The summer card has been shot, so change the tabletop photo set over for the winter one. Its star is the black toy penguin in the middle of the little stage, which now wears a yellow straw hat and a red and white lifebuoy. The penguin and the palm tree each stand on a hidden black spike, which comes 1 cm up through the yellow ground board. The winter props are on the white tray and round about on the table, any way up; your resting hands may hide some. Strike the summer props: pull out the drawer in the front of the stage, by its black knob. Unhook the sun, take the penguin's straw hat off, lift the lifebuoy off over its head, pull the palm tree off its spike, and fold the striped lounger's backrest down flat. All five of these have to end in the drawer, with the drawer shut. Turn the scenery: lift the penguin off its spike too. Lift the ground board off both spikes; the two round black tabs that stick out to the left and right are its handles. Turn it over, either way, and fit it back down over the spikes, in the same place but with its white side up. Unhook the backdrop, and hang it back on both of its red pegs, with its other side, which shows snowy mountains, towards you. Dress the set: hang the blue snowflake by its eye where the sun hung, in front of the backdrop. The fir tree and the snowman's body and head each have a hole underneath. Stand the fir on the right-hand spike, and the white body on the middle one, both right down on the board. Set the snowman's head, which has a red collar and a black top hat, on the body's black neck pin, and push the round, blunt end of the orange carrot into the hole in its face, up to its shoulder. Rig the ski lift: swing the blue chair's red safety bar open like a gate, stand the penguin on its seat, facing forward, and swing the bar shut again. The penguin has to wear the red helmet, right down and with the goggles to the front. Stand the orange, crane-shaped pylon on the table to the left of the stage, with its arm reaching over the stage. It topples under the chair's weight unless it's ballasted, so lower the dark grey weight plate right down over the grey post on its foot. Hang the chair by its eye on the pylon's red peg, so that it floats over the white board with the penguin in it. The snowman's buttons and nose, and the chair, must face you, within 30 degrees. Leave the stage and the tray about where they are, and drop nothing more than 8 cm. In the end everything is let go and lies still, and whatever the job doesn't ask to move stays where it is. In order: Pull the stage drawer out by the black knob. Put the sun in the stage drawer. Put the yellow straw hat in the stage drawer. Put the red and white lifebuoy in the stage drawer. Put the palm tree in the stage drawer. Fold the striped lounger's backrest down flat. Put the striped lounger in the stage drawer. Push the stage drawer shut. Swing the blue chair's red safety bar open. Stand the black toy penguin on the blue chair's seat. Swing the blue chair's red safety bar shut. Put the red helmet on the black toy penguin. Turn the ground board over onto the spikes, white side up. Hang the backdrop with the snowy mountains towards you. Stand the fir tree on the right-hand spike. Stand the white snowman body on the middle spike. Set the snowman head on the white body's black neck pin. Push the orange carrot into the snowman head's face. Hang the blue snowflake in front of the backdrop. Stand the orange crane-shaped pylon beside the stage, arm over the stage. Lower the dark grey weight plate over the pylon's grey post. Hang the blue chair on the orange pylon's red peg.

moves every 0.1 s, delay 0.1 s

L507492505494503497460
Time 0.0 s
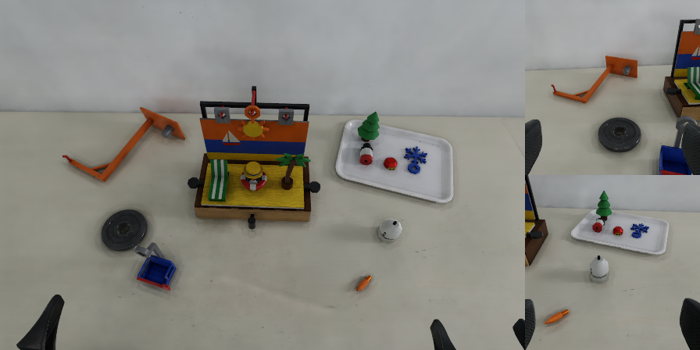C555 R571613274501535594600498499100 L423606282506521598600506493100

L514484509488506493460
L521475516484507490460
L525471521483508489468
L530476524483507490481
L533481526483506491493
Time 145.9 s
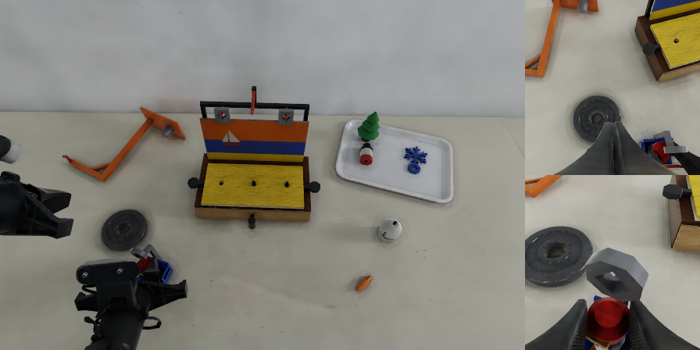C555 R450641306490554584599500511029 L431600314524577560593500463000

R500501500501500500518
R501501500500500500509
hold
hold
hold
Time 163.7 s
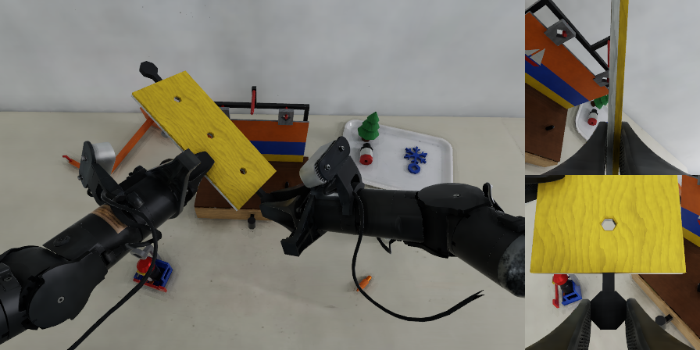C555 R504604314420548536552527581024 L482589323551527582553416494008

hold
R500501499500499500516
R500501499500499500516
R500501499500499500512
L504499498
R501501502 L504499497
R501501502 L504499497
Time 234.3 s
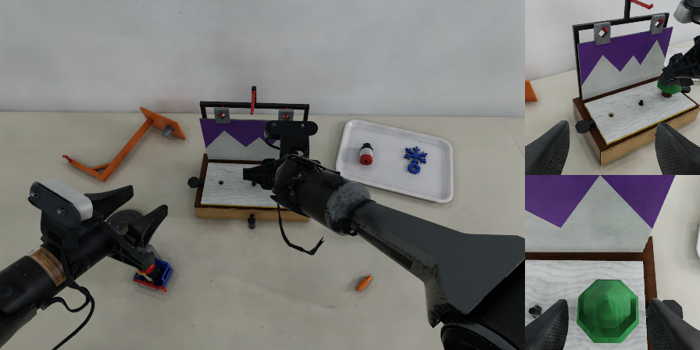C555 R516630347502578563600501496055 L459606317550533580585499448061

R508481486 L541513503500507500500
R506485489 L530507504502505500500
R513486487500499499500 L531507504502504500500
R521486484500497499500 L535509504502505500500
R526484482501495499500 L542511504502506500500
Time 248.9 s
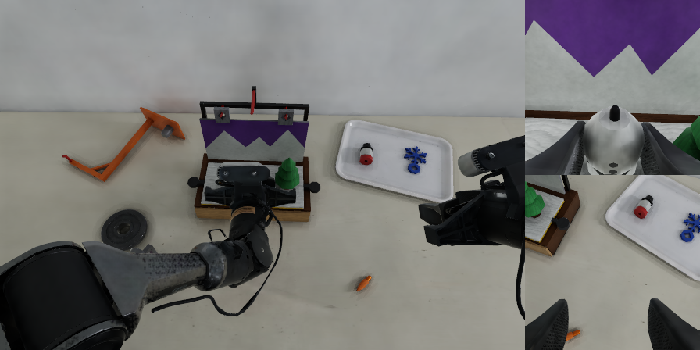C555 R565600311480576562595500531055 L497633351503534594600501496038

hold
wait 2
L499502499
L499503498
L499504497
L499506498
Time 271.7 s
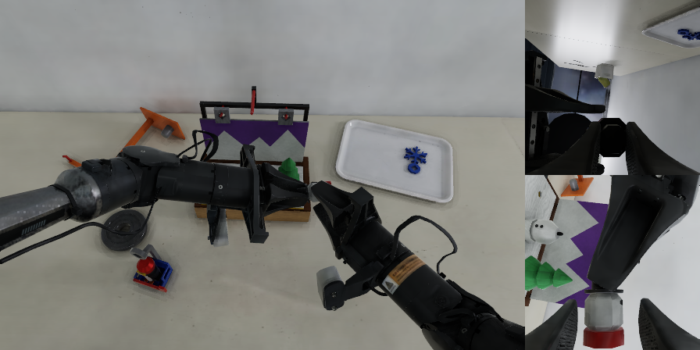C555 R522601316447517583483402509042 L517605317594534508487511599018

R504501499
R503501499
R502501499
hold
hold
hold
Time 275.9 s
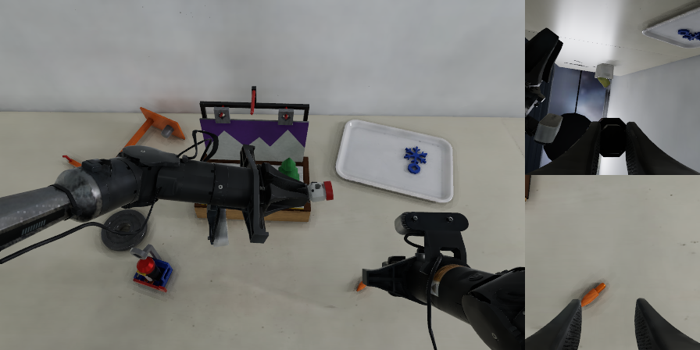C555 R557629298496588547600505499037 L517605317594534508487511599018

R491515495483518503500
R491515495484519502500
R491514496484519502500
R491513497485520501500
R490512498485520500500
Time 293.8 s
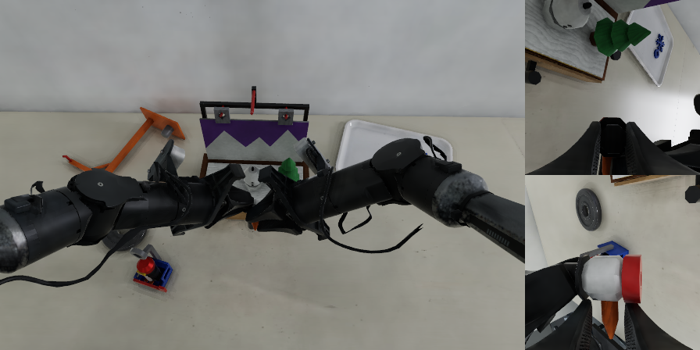C555 R498616313420560502559579483023 L494614321568562540562423514018

R498500497
R498500497
R498500497
R507494497
R515488497
R524483497501499499500
R529480497503499497500
R533483495507497493500 L499499509501501506500
R536487494511497490500 L499499516503502512500
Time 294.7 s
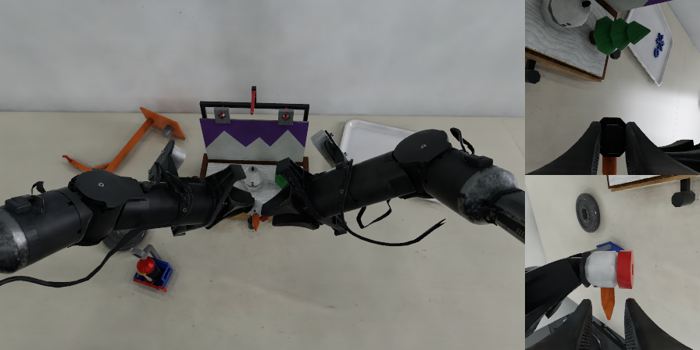C555 R506612313421561504560578484023 L495614320568562540563423513018

R538491494514496487500 L500497523504503516500
R540494494515496485500 L501497526505504519500
R541496495516497483500 L501497527504504520500
R541496496517497483500 L500497527504504521500
R541496497518498483500 L500497528505504522500
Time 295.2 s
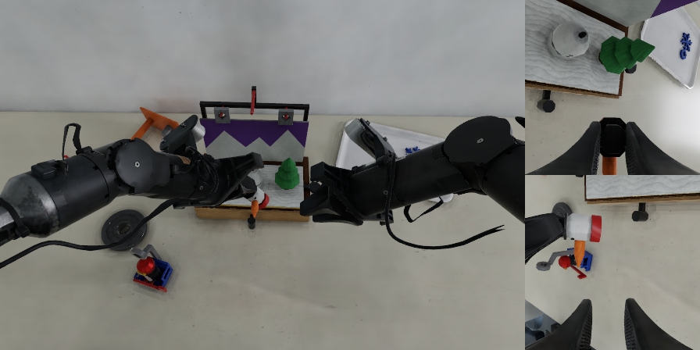C555 R521607312433573513574568500023 L495614328554575538580440503018

R542497498518497483500 L499496529506504522500
R542496498518497483500 L499496529506504522500
R542496499518497483500 L499496529506503522500
R542496499518498483500 L500496529506504522500
R542496499517498483500 L500496529505504521500
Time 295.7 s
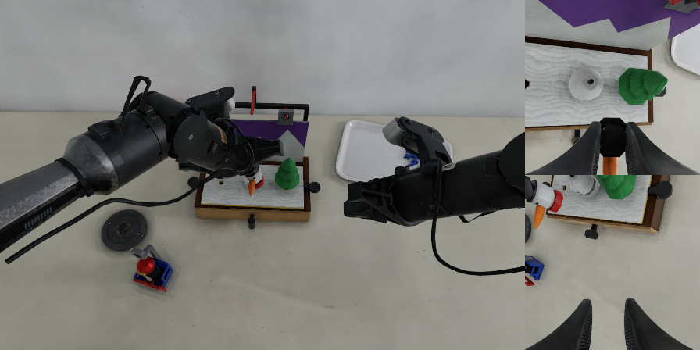C555 R537605312450581530587547516023 L496613339531586541595469491018

R542495498517498483500 L500495529505504521500
R541495499517498483500 L499494529506504522500
R528497499512498488500 L499495519505503515500
R526497499511498489500 L498497510503501508500
R525497498511498489500 L499497505
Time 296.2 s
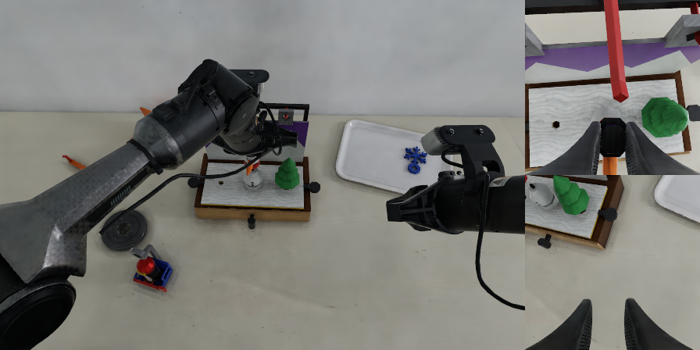C555 R552602311465582546593525525023 L497612348510589545599497484018

R526497498511498489500 L500496505
R518498499508499492500 L500496504
R516499499507499493500 L501496504
R515499499506499493500 L500497504
R515499498506499493500 L501497503
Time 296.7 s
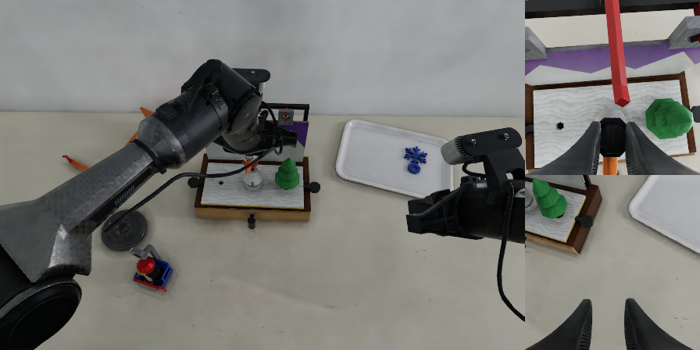C555 R559601311473579554595513529023 L496612349509589546599498484018

R513498498506499494500 L501498502
R512499498505499494500
R512499498505499494500
R511499499505499495500
R510499498504499496500
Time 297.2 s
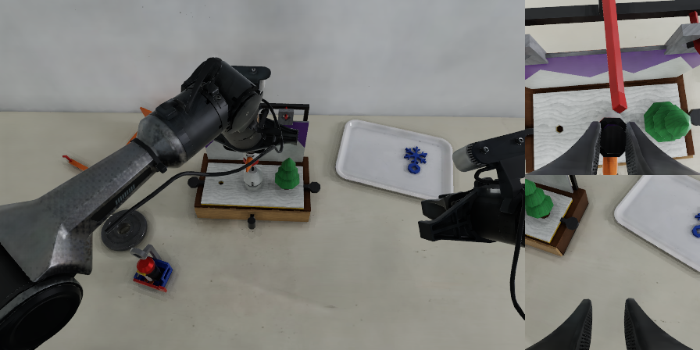C555 R563600311477578559595505530023 L497611350509588546599498484018

R506499498503500497500
R503499498
hold
hold
R501501498
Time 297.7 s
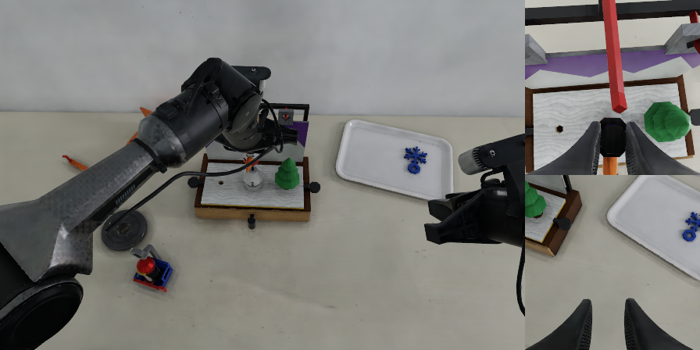C555 R565600311479577561595501531023 L497612350509588546599498484018

R501501498
hold
hold
hold
hold
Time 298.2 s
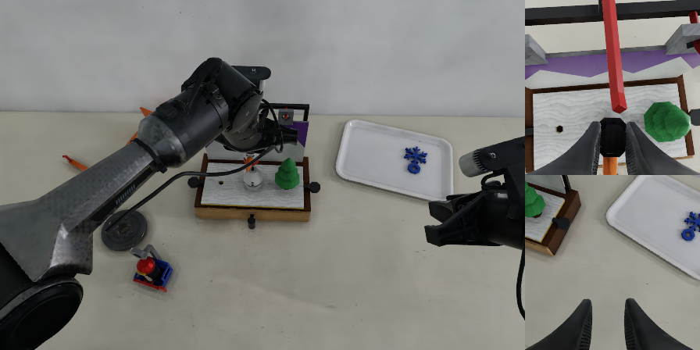C555 R565600311480576561595500531023 L497612350509588546599498484018

hold
L500503501501500498500
L501505502503500497500
L501509501502500498500
L500508501
L499505501
L499506500
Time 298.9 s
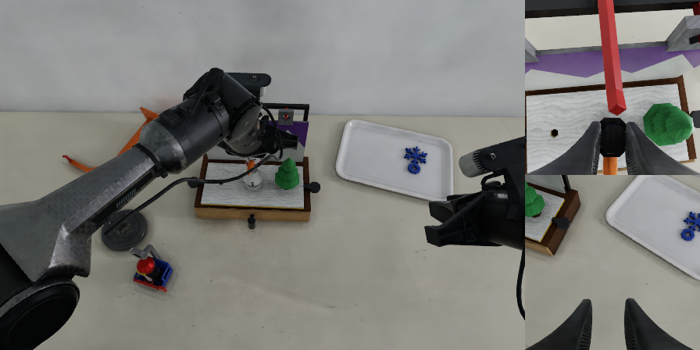C555 R565600311480576561595500531023 L497615350511587548599497483018

L499507500
L499508500
L498505500
L498502500
hold
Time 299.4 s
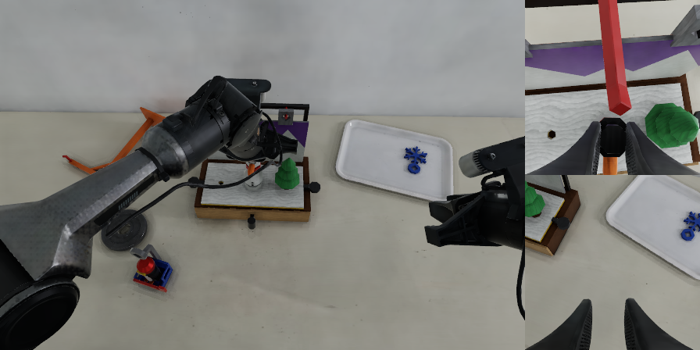C555 R565600311480576561595500531023 L497617350511587548598497483018

hold
hold
hold
hold
L499498500
hold
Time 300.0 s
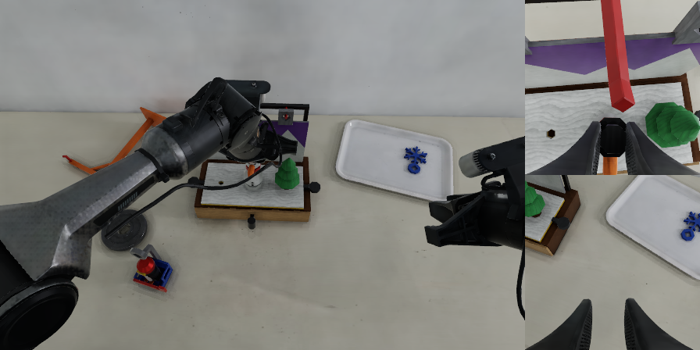C555 R565600311480576561595500531023 L497618350511587548599497483018

hold
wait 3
L499501500
L498502500
L498503500
L499504500
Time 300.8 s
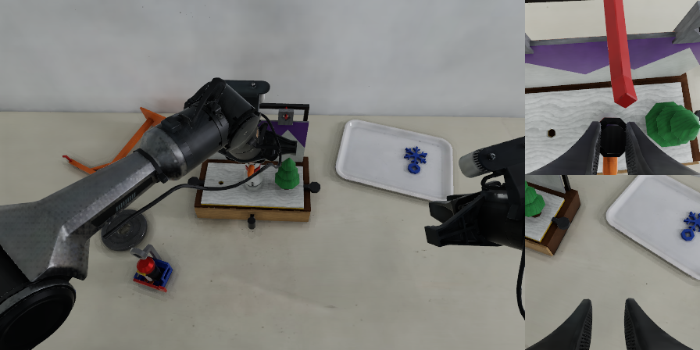C555 R565600311480576561595500531023 L497618350511587548599496483018

L499505500
L499505500
L500506500
L501506500
L501505500
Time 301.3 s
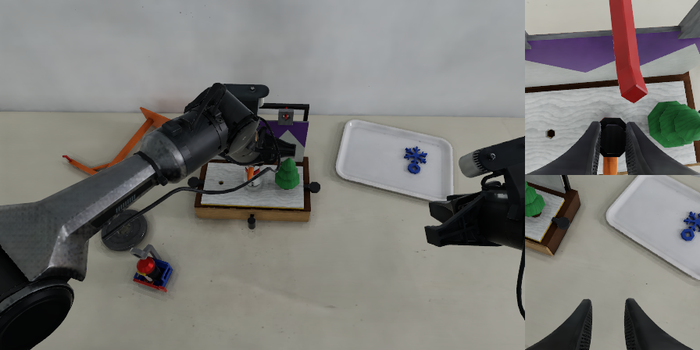C555 R565600311480576561595500531023 L497619350511587548599496483018

L500504500
L500503500
L500503500
L500503500
L500503500
L500503500
L500502500
L500502500
L500502500
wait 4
R505508512499504500528 L500501500500500500516
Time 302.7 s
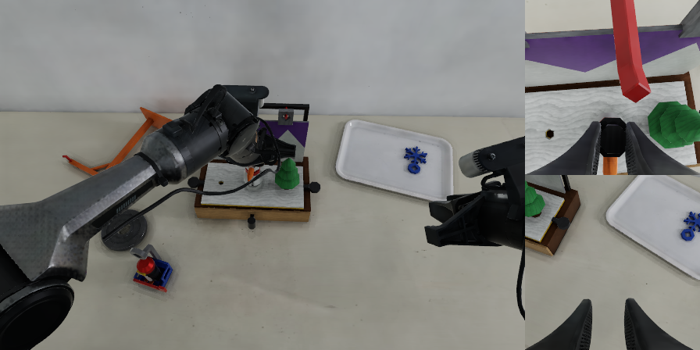C555 R565600311480576561595500531023 L497620350512587548599496483018

R510517523498508500528 L500501500500500500516
R509515521498508501515 L500501500500500500510
R510516525498509501500
R511517530498510501500
R513521536498512501500
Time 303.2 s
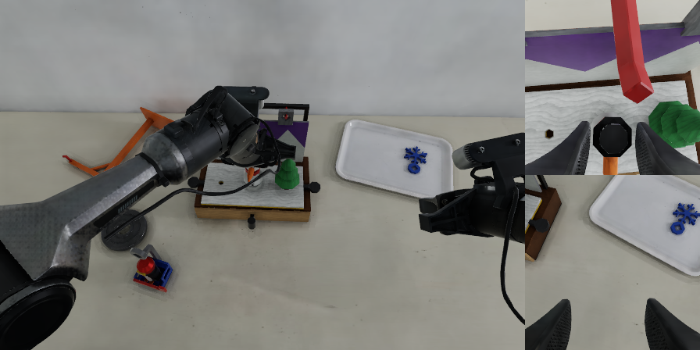C555 R569606317486578561598501522051 L497620350511587548599496483033

R515523538497513501500 L499494497
R515523538498513501500 L498488494
R515523538498513501500 L497483491
R511516528499510501500 L497483492
R510516529498510501500 L495484490
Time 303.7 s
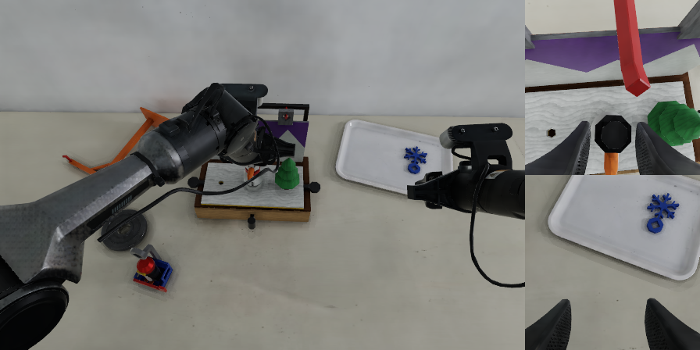C555 R576617330496581559600502505051 L496618349512586549599496484033

R511519532498511500500 L494485487
R513523536498513500500 L493484485
R510518527499510501500 L495487487
R511517528499510501500 L489490486500502500500
R512519531498510500500 L482492483
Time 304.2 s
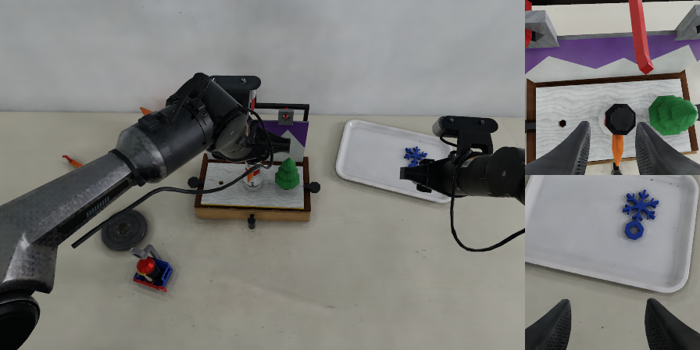C555 R581625340504583555599502490051 L494612346512586549599496484033

R514522536498512500500 L477491483502503500500
R510518527498510501500 L483491489502503500500
R510520525497510501500 L478490488503503500500
R511522527496510501500 L471490485503504500500
R513525530496512501500 L466490482504505500500
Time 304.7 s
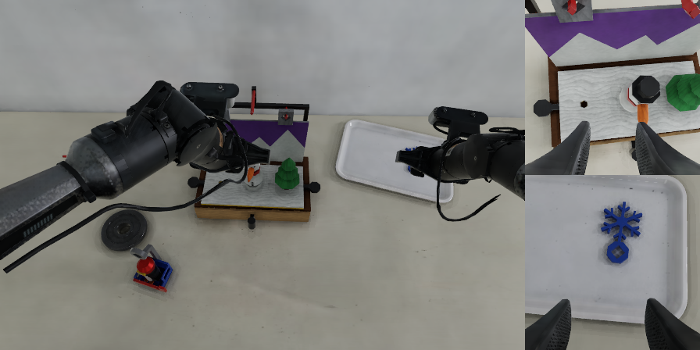C555 R587633352512584553597501476051 L485611340512586550598497481033

R511525527496510500500 L464490482504505499500
R510525523497508500500 L464490481504505499500
R508523520498506500500 L465490481504505499500
R505516512498504500500 L465490481504505499500
R502509505498503500500 L465490480504505499500
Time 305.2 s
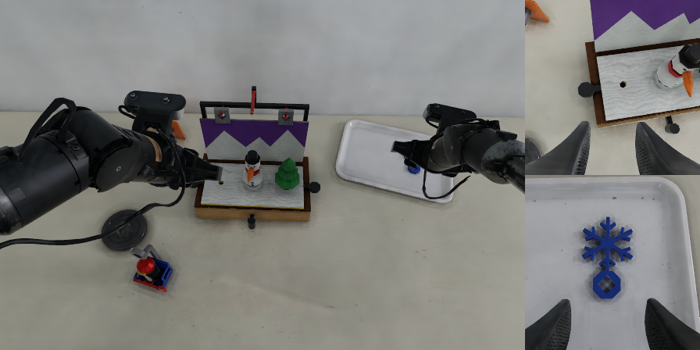C555 R592643362517586548594501466051 L468607333515583553597498476033

R501503501 L466491480504504499500
L466491480504504499500
L466491480504505499500
R500502501 L466491481504505499500
L466491481504505499500
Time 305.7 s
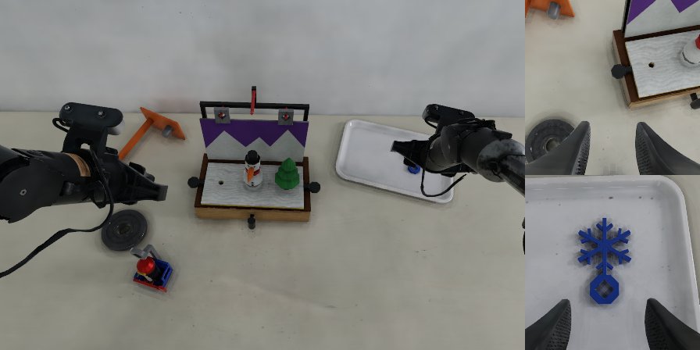C555 R592644363518586547593500464051 L454605326518581556596499472033

L468492482504505500500
L472492483504505500500
L481494487503504499500
L485495489502503499500
L487497489501503499500
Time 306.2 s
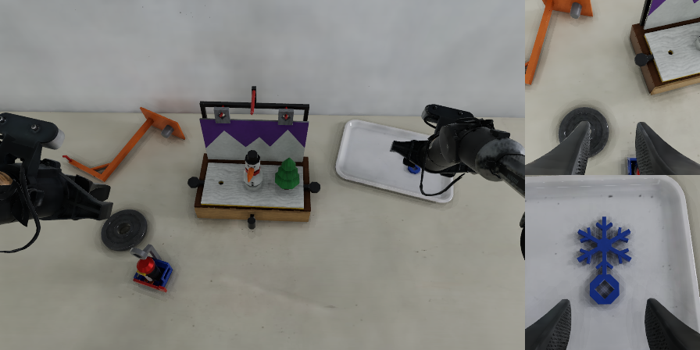C555 R592644363518587547593500463051 L439601320521577560594500467033

L489498489500503499500
L491498489500503499500
L494498491500503499500
L495499492
L496499492
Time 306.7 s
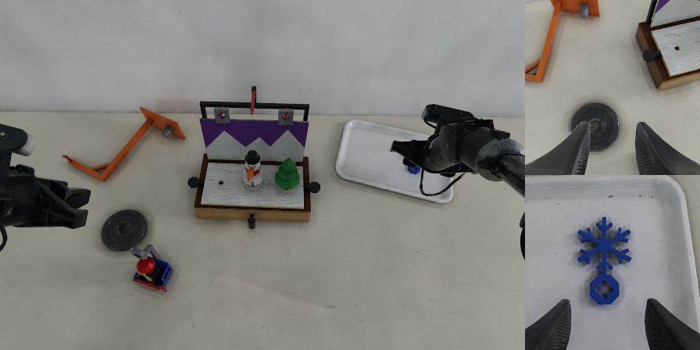C555 R592644363518587547593500463051 L433600317522576561594501465033

L497499492
L497499492500503499500
L499499493
L502499495
L504500496
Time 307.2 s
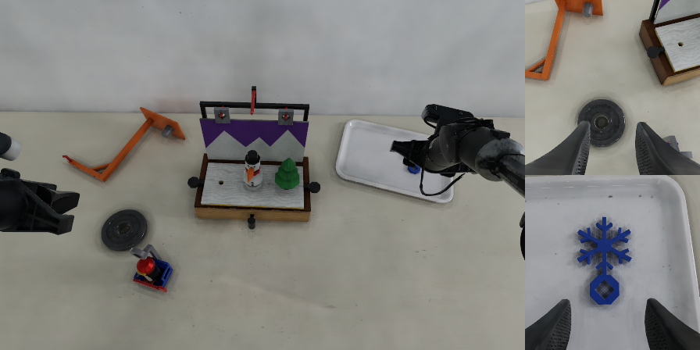C555 R592644363518587547593500463051 L430600316522576561593502464033

L504500496
L504500496
L504499496
L503500497
L502500498
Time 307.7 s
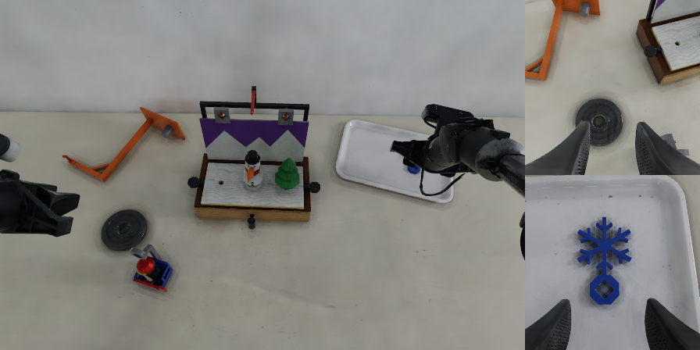C555 R592644363518587547593500463051 L431600315524576561593501463033

hold
hold
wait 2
R500507503
R500514506
R500518508
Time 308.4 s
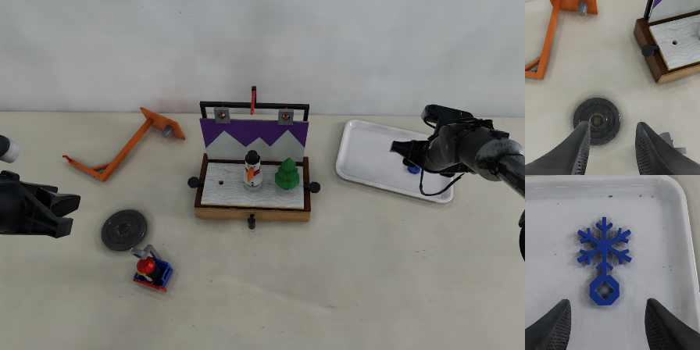C555 R592645363518587546593500463051 L431600315524576561593500463033

R500517510
R500511509
R501508509
R501506509
R501506509
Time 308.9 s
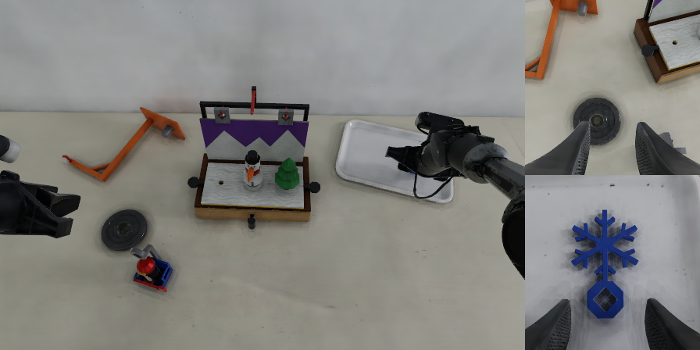C555 R593652366518587545593499463051 L431600315524576561593500463033

R501505507
R501505507
R501505507
R501503506
R501502505
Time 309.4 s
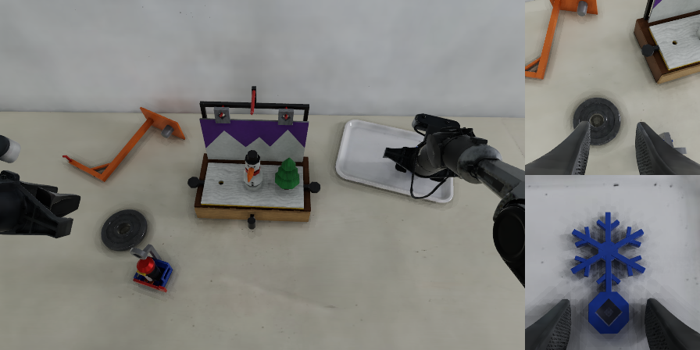C555 R593655368518587545593499463051 L431600315524576561593500463033

R500502504
R500502503
R500501502
hold
R500502501501499500494
R500502501501499500494
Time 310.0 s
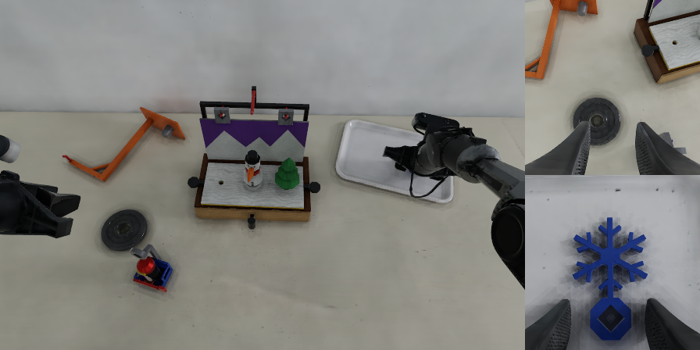C555 R593655369518587546593500464050 L431600315524576561593500463033

R500502501501500500489
R500502499500500500489
R500502499500500500489
R500502498500500501489
R500501498500500501489
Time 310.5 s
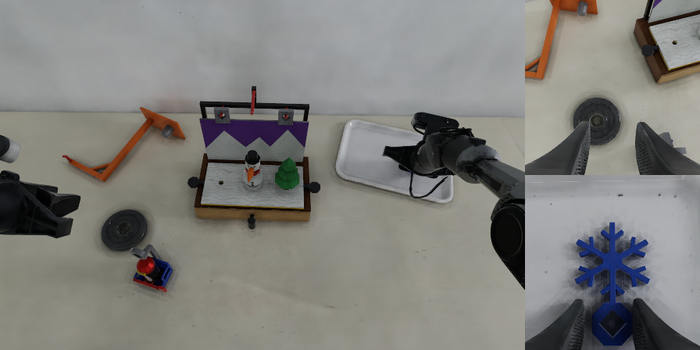C555 R593655369518586548593500464031 L431600315524576561593500463033

R500501498499500500489
R501501498499500500489
R500501498499500501494
R500501498499500501494
R501501498499500500494
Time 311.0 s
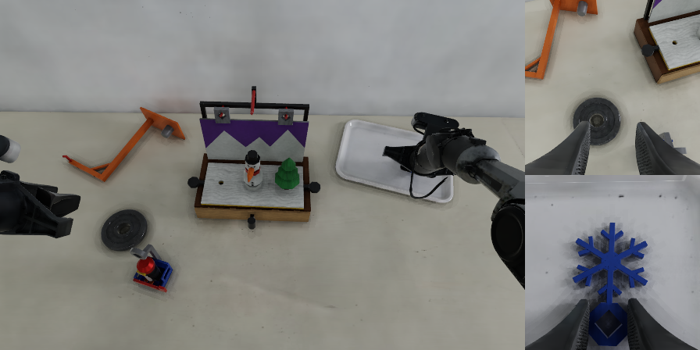C555 R593655369518586548594500465026 L431600315524576561593500463033

R501501498499501500505
R500501498
R500501498
R500501498
R500501498
hold
R500501498
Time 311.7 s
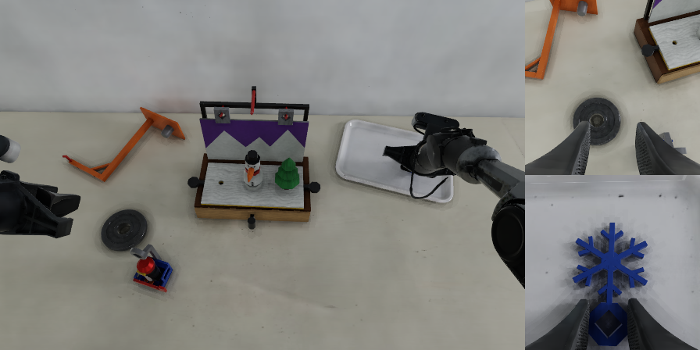C555 R593655369518586548594501465026 L431600315524576561593500463033

hold
hold
hold
R500491499
R500482499
